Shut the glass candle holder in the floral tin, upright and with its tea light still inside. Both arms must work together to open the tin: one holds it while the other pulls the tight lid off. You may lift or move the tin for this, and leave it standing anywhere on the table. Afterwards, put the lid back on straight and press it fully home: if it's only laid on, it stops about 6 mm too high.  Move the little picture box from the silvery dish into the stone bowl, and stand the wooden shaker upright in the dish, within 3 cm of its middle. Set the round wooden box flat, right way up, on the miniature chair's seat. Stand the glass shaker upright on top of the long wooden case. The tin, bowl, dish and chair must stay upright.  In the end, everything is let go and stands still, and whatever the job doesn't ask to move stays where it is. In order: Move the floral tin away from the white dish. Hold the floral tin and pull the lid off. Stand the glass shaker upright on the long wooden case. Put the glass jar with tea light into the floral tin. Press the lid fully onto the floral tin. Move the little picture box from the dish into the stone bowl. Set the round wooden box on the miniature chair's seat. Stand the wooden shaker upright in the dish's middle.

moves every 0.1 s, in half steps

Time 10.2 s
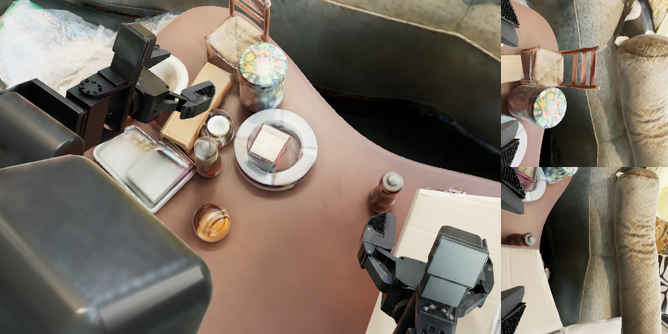C570 R558698305527558577594500467083e524687190 L479729381554557562577497436083e399693274

R478504507501500499500 L517510502499494501500
R454506515504502498500 L536520502499488501500
R427514518506500500500 L557530500496484502500
R420518517506498500500e506476457 L560534502496482502500e546506517
R417520515504498501500e516476461 L562532502496482502500e540504525
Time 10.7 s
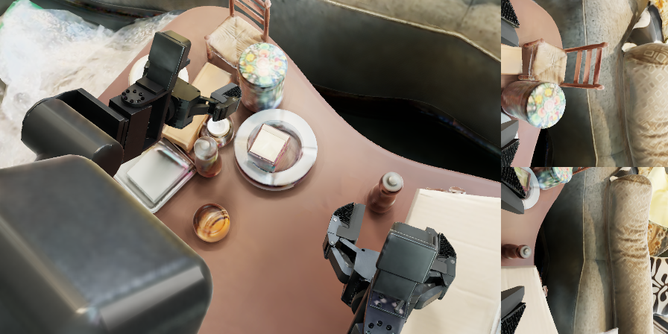C570 R547699309531553579593499464083e522684184 L488736382544559568585498447083e409694275

R420530509503498500500 L555538504497484503500
R420534506506500500500 L557542502496482502500
R418540502 L554544500496480502500
R420546496503498503500 L548548500496480502500
R429548493506500500500 L543554500496482502500
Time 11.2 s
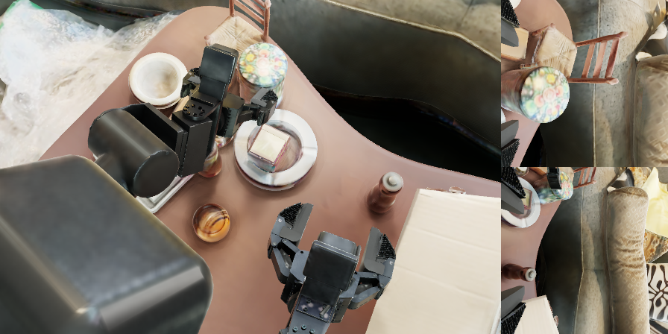C570 R531706311533548581593499462083e522680177 L499747383529562573593499464083e419694280

R428554487503500500500 L537556501495482503500
R434560481503498500500 L527546500497486503500
R443560476503500500500e499484480 L518536500499490501500
R446566471501500499500 L511534499499490501500
R452564470503500500500 L508520500
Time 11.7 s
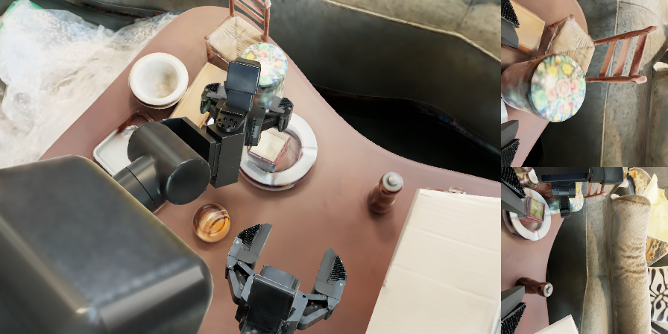C570 R519717307535543583592499461083e520677173 L503757383520564574597500475083e424693287

R457568464503500500500 L507504498
R462566464501500499500 Le482498529
R464568462501500499500 Le477496535
R467566462503500497500
R468568461501500499500
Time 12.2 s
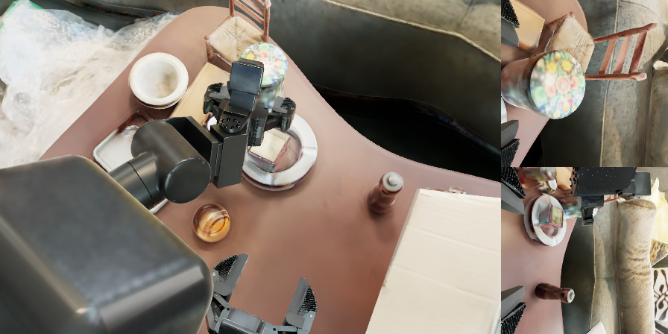C570 R510733298536539585592500461083e516675171 L504757383520564575597499475083e422692292

R468568461501502499500
R469568462503502497500 L496504499e478494537
R468568464503500500500 L496502502e476492543
R473568468501500499500 L498500506
R476570473503500497500
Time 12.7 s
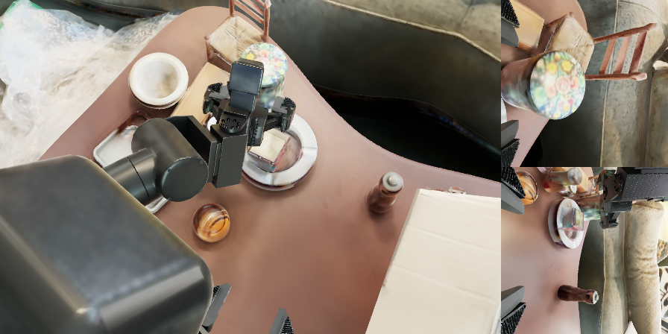C570 R503748290538536585591500459083e511678173 L504757383520564575597500475083e420691296

R480566477
R486564482 L496502499e483492531
R491554489 L496502502e482490535
R493546493501500499500 L497500503
R494536495
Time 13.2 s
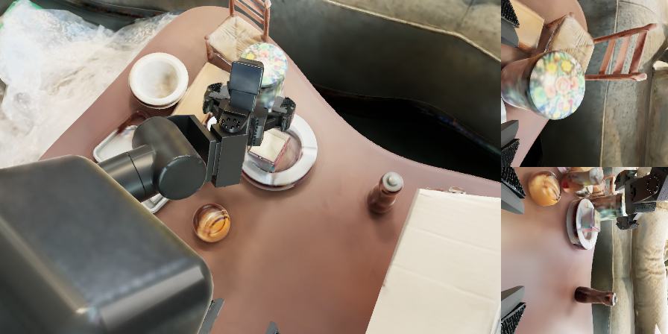C570 R500761287539534586591500459083e507683180 L504757384520564575597500475083e418690300

R496530496e509518529
R497524497e516516525 Le490492523
R496518502 Le489490528
R497516500 L499498504
R500516500
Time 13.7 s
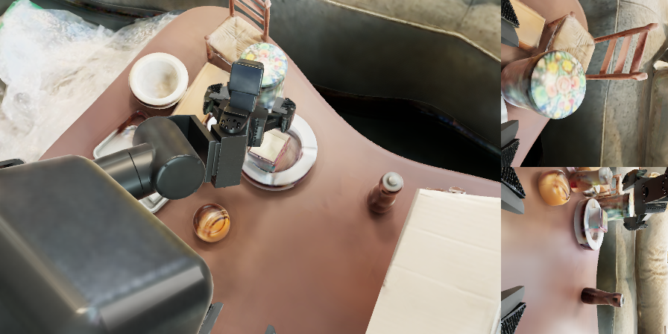C570 R499766286539534586591500459083e508685185 L504757383520564575597500475083e417689302

R500516500
R497516500e511510521
R497512500e514510520 Le493492520
R497504503 Le494494519
hold
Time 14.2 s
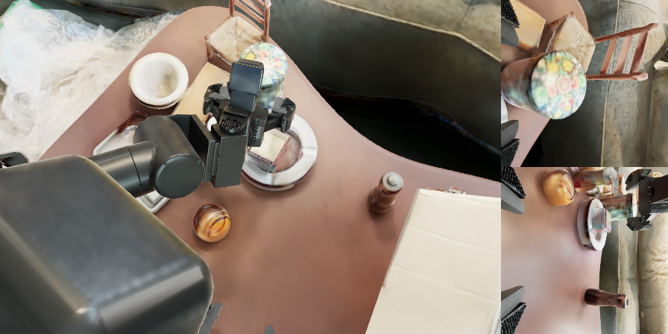C570 R499769286539534586591500459083e509687189 L504757383519564575597500475083e416689304

hold
hold
hold
hold
hold
hold
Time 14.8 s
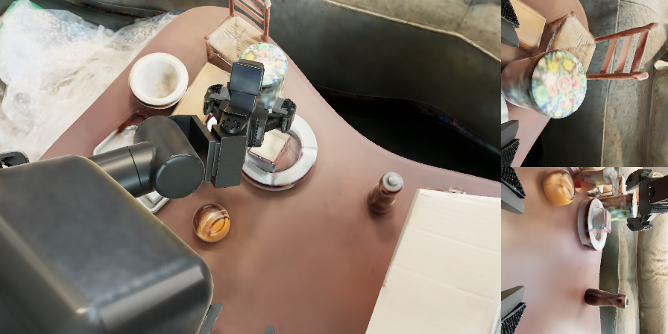C570 R499769286539534586591500459083e509687189 L504757383520564574597499475083e417688305

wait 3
L502514513
L506528524
L505520518
L509512516
L511514518
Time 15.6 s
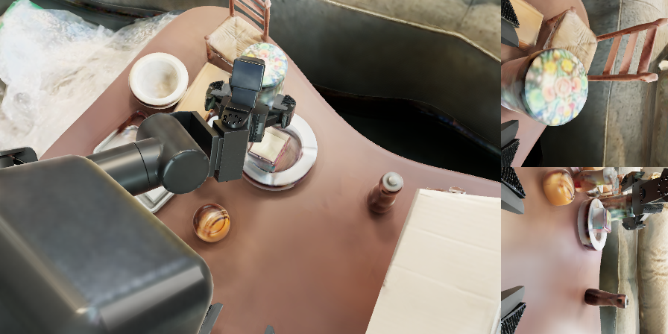C570 R499769286539534586591500459083e509687189 L505762387519564574597500475083e420688306

L510516519e520488520
L508508512e511488521
L508500512
L505500512
L505502512
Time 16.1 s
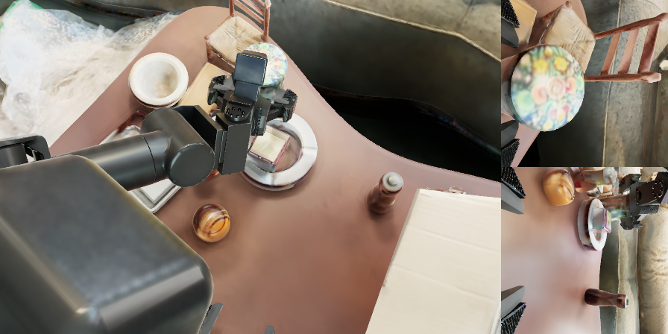C570 R499769286539534586591500459083e509687189 L506764391519564575597500475083e424686310

L508500512
L508498512
L508498512
L505498507e504492514
L504498501e501494511
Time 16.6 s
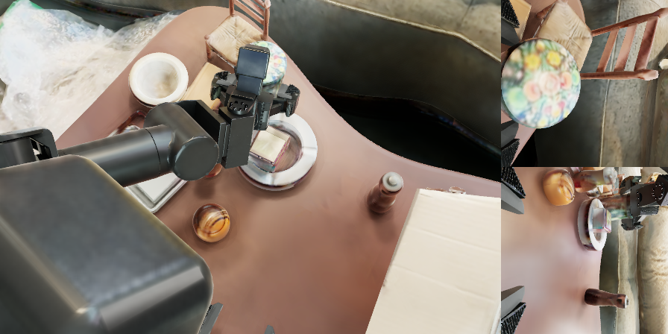C570 R499769286539534586591500459083e509687189 L507764393519564574597499475083e426684311

hold
hold
L501500499500500500483
L500500500500500500483
L501500499500500500485
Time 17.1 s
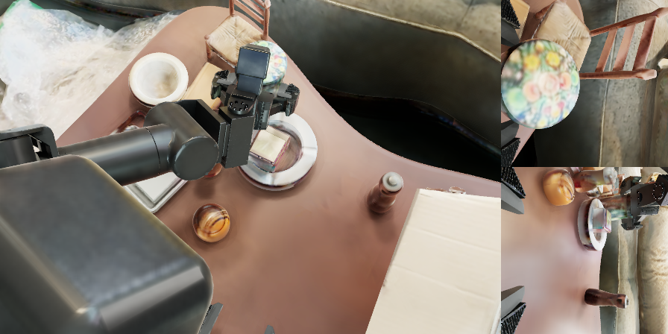C570 R499769286539534586591500459083e509687189 L507764393519564574597500475081e425684312

L501500499500500500485
L500500500500500500485
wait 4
L500476500
L500450500
L504426501501502499490
L503420500500504497490
L503412479500514497490
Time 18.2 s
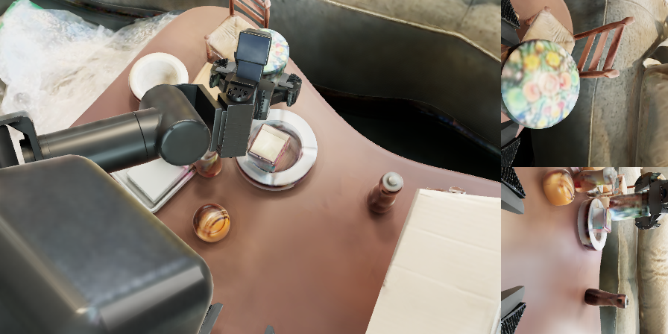C570 R499769286539534586591500459083e509687189 L507750392521564574596500473081e417683315

L501402460501522499490
L501430442501524499490
L500460433501522499490
L497482425499522501490
L497490449499514501490
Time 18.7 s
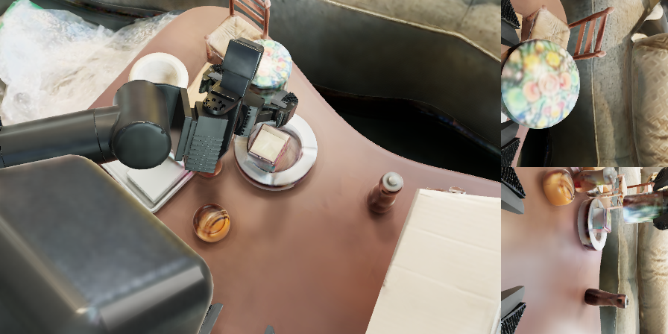C570 R499769286539534586591500459083e509687189 L507738377534565568590500455081e403681317

L500494452500514500490
L498498439501516499490
L498500421500520500490
L498502445500514500490
L500502449500512500490e479506481
